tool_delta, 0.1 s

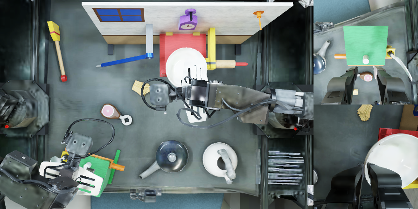R 104 648 59, -10 98 15, -8 -16 98, 3. L -195 655 -173, 1 100 0, -96 0 28, 33. Camera 868, 2 100 2, 100 -2 0

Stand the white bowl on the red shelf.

R506527504499498495497 L500500500500500500501
